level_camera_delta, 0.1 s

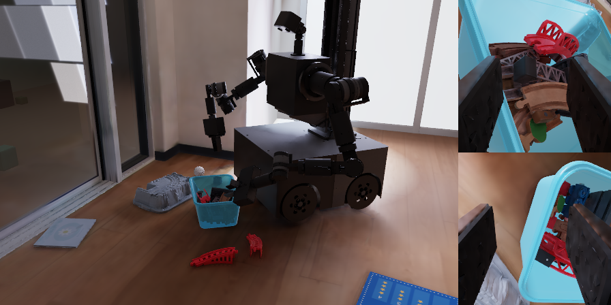R -59 690 1946, 15 96 -23, 46 -28 -84, 35. L -2 752 1571, -65 49 58, 23 -60 76, 32. Camera 950, 0 34 94, 100 0 0

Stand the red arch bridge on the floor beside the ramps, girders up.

R501503503500500500498 L472516568473537512499
